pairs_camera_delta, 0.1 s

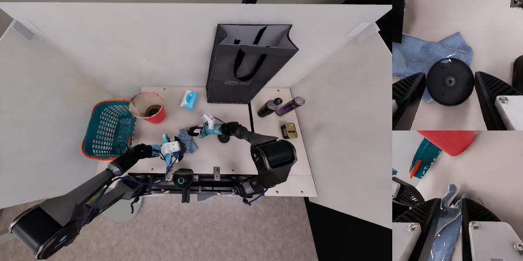R -33 1 663, -90 5 43, 37 -43 82, 29. L -94 104 633, 57 8 82, 18 96 -22, 71. Camera 690, 0 -28 -96

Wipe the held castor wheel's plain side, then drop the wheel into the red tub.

R: position x=+2 y=+6 z=+8 rotation rx=-0.5 ry=+1.7 rz=-1.0 grip=-1 | L: position x=+0 y=+3 z=+0 rotation rx=-1.0 ry=+0.0 rz=+0.6 grip=-16
